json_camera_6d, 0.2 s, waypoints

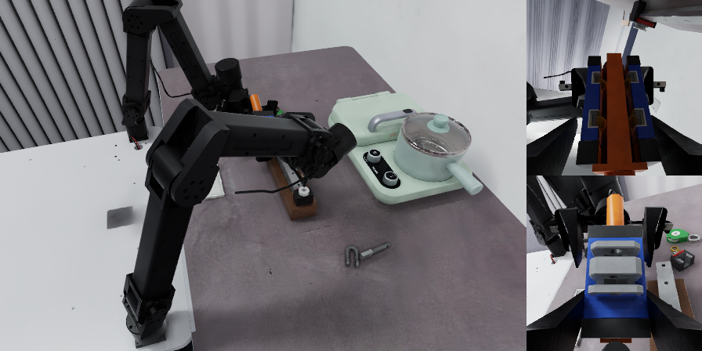R 13 -81 830, -48 -32 82, 87 -9 48, 52. L -1 -123 843, 46 57 -68, 87 -11 49, 69. Camera 687, -1 -70 -71
{"right": {"position": [0.013, -0.081, 0.830], "rotation": [0.081, -0.942, -0.325, 0.875, -0.089, 0.477], "gripper": 0.052}, "left": {"position": [-0.001, -0.123, 0.843], "rotation": [-0.202, 0.812, 0.548, 0.865, -0.114, 0.488], "gripper": 0.069}}

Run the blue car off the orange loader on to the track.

{"right": {"position": [0.012, -0.086, 0.826], "rotation": [0.091, -0.933, -0.347, 0.867, -0.097, 0.489], "gripper": 0.040}, "left": {"position": [-0.002, -0.120, 0.845], "rotation": [-0.221, 0.807, 0.548, 0.864, -0.099, 0.494], "gripper": 0.070}}
